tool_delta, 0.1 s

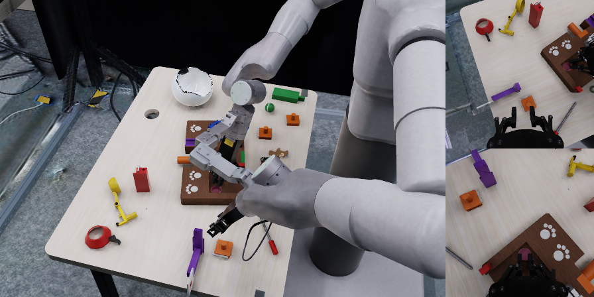R -13 931 772, -31 87 -39, -78 0 62, 11. L -7 833 573, -42 86 28, 56 0 83, 25. Camera 984, 0 72 69, 100 0 0

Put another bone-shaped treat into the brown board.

R499501503500500500489 L500500500500500500499
